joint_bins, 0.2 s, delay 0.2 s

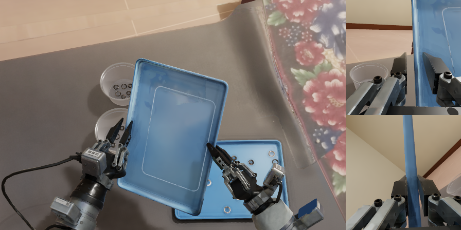R joints -93 73 17 106 60 10 -34, 391 -63 239, 83 50 24, 48 -45 -75, 14. L joints 79 -55 -12 -106 -34 -10 9, 486 105 214, 85 -53 -2, -52 -84 16, 21. Camera 102 71 1034, 42 -8 -90, -18 -98 0

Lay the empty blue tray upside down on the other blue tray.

127 126 129 132 121 128 133 0 138 140 119 120 120 128 134 55
